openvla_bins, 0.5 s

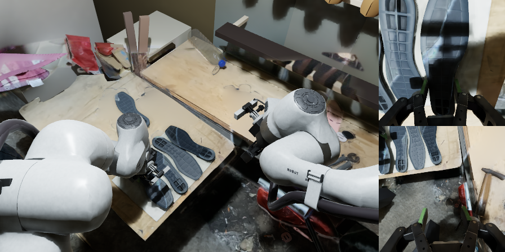R 201 78 959, -16 39 91, 75 -55 37, 66. L -171 178 1141, -1 57 82, -65 62 -43, 49. Camera 1087, 0 -55 -83

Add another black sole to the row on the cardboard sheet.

128 128 128 128 128 128 195 128 129 131 128 128 128 30
